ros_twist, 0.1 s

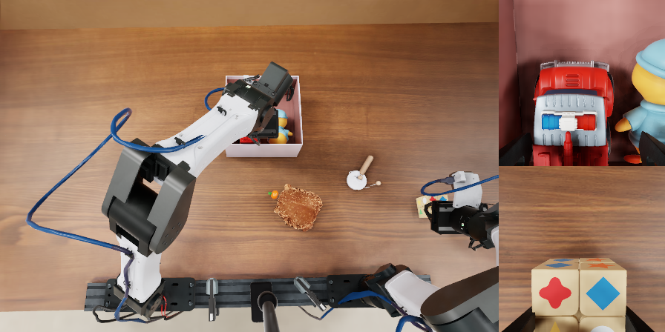R 177 -423 52, 38 -1 -93, -1 -100 1, 49. L 388 12 72, 29 0 -96, -1 -100 0, 68. Camera 61 29 780, 30 -1 -95, -2 -100 0

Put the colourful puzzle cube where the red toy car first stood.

right_twist: {linear: {x: -0.002, y: 0.003, z: 0.000}, angular: {x: 0.00, y: 0.00, z: 0.00}}
right_gripper: {position: 0.005}
left_twist: {linear: {x: 0.000, y: 0.000, z: 0.000}, angular: {x: -0.02, y: 0.00, z: 0.04}}
left_gripper: {position: 0.070}
